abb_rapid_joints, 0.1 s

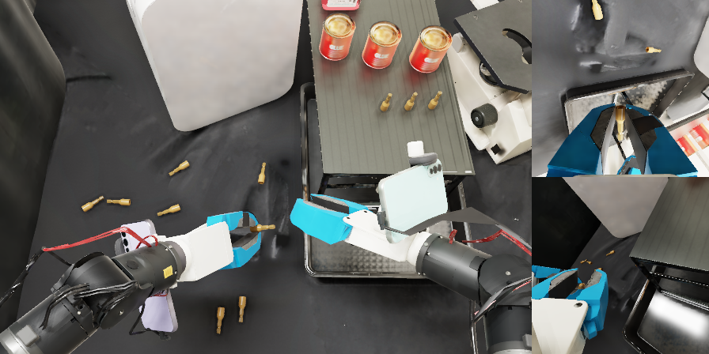R joints -11 63 -39 66 59 81, 298 -93 198, 54 67 -51, 39 -73 -55, 26. L joints -40 69 -51 -3 35 0, 274 -8 147, 47 -48 -75, 88 20 42, 11. Camera 47 -20 886, 40 -1 -92, 1 -100 2
T_ROB_R: MoveAbsJ [-10.9,62.6,-39.1,66.0,58.5,81.2], vmax, fine, tool0;
T_ROB_R: g_MoveTo 26.1;
T_ROB_L: MoveAbsJ [-39.7,68.8,-50.7,-3.2,35.4,0.3], vmax, fine, tool0;
T_ROB_L: g_MoveTo 10.7;

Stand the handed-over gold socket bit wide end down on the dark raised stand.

T_ROB_R: MoveAbsJ [-10.2,63.1,-38.0,67.9,61.6,80.3], vmax, fine, tool0;
T_ROB_R: g_MoveTo 27.3;
T_ROB_L: MoveAbsJ [-38.9,67.5,-49.9,-4.8,33.5,-10.5], vmax, fine, tool0;
T_ROB_L: g_MoveTo 0.0;
